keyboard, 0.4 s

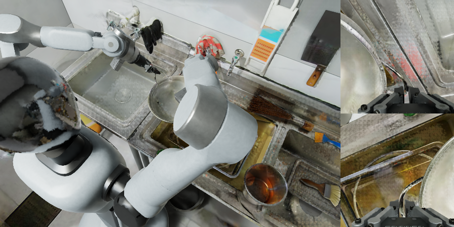R 115 797 460, 10 99 -2, -56 7 83, 9. L -62 811 743, 55 81 22, -51 11 85, 8. Camera 1132, 0 85 53, 100 1 0

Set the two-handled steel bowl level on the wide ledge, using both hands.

R> a43 r2 w33 q2 x9 L> a51 r1 w27 q2 x8
